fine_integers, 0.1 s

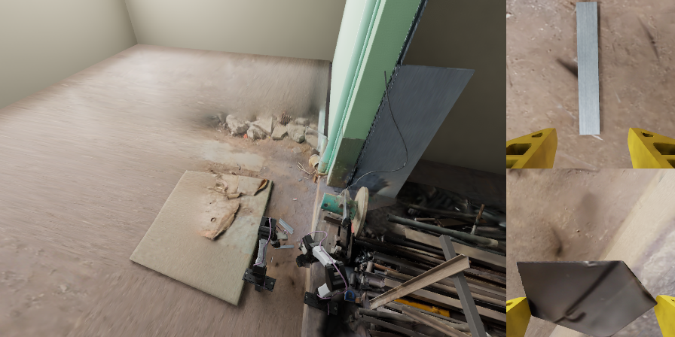R 194 -60 204, 5 10 -99, 63 -78 -4, 86. L 338 166 78, 17 -40 -90, -92 -40 1, 48. Camera -610 5 1739, 68 26 -68, 36 -93 0
19387,-6012,20359,-28911,-10223,-1283,8591,33841,16557,7847,23788,-15566,5379,4800

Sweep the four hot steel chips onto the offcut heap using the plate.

20644,-3919,17378,-29419,-9718,-1461,6962,34234,16813,9774,23784,-15709,5616,4830
